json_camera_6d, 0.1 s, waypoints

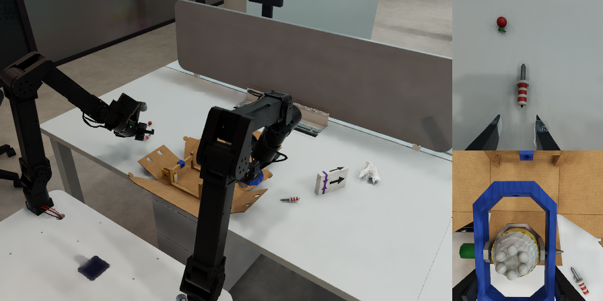R 69 65 1120, -31 64 71, 57 -47 67, 60. L -307 -55 1444, 21 20 96, 95 17 -24, 30. Camera 833, 0 -82 -57
{"right": {"position": [0.069, 0.065, 1.120], "rotation": [-0.759, -0.611, 0.224, 0.574, -0.467, 0.673], "gripper": 0.060}, "left": {"position": [-0.307, -0.055, 1.444], "rotation": [0.213, -0.965, 0.154, 0.954, 0.172, -0.245], "gripper": 0.030}}

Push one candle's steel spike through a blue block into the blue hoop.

{"right": {"position": [0.067, 0.064, 1.121], "rotation": [-0.759, -0.610, 0.226, 0.576, -0.469, 0.669], "gripper": 0.050}, "left": {"position": [-0.306, -0.056, 1.444], "rotation": [0.217, -0.965, 0.146, 0.950, 0.175, -0.259], "gripper": 0.030}}
